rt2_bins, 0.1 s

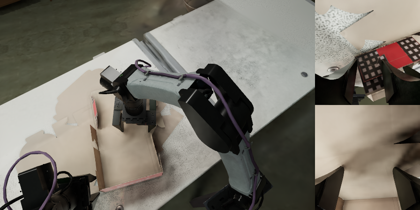R 354 -74 20, 4 1 -100, -55 -84 -3, 86. L 251 124 48, 29 -20 -93, 85 -39 35, 43. Camera 99 -1 685, 39 -25 -89, -54 -84 0

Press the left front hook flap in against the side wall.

0 128 128 128 128 128 128 0 128 128 128 128 128 128 128
